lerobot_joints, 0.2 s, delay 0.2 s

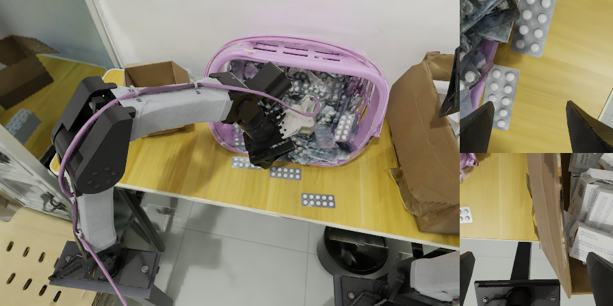R joints -12 85 110 -87 -4 -9, 276 -359 313, 47 -2 -88, -3 -100 1, 87. L joints -45 109 84 -39 15 27, 282 -20 99, 11 -49 -86, -97 -24 1, 57. Camera -121 17 716, 54 7 -84, 12 -99 0
{"right_j1.pos": -11.5, "right_j2.pos": 85.3, "right_j3.pos": 110.0, "right_j4.pos": -86.7, "right_j5.pos": -4.4, "right_j6.pos": -8.8, "right_grip.pos": 100, "left_j1.pos": -45.5, "left_j2.pos": 108.8, "left_j3.pos": 84.4, "left_j4.pos": -39.0, "left_j5.pos": 15.3, "left_j6.pos": 26.5, "left_grip.pos": 65}

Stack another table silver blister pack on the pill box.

{"right_j1.pos": -11.5, "right_j2.pos": 85.3, "right_j3.pos": 110.0, "right_j4.pos": -86.7, "right_j5.pos": -4.4, "right_j6.pos": -8.8, "right_grip.pos": 100, "left_j1.pos": -48.7, "left_j2.pos": 117.5, "left_j3.pos": 93.8, "left_j4.pos": -40.2, "left_j5.pos": 17.2, "left_j6.pos": 30.5, "left_grip.pos": 65}
